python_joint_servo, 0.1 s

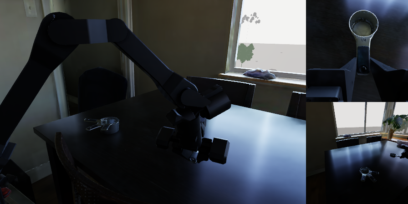R joints -28 127 84 -27 -17 -39, 446 -182 63, 43 10 -90, 24 -97 1, 21. Camera -13 -424 405, 72 62 -32, 65 -76 0
arm.servo_j([-0.494, 2.217, 1.464, -0.464, -0.302, -0.686])
arm.gripper.move(0.021)

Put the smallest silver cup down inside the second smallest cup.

arm.servo_j([-0.317, 2.294, 1.659, -0.655, -0.317, -0.812])
arm.gripper.move(0.011)
